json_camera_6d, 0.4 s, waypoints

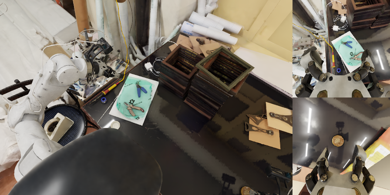R 467 399 641, 9 24 97, 94 29 -16, 78. L -146 -146 768, 64 -17 75, 63 67 -39, 120. Camera 836, 0 -49 -87
{"right": {"position": [0.467, 0.399, 0.641], "rotation": [0.316, -0.927, 0.204, 0.944, 0.286, -0.162], "gripper": 0.078}, "left": {"position": [-0.146, -0.146, 0.768], "rotation": [0.433, -0.723, -0.538, 0.631, 0.669, -0.392], "gripper": 0.120}}

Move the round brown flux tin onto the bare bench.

{"right": {"position": [0.461, 0.406, 0.658], "rotation": [0.315, -0.927, 0.204, 0.945, 0.286, -0.162], "gripper": 0.078}, "left": {"position": [-0.146, -0.146, 0.768], "rotation": [0.433, -0.723, -0.538, 0.631, 0.669, -0.392], "gripper": 0.120}}
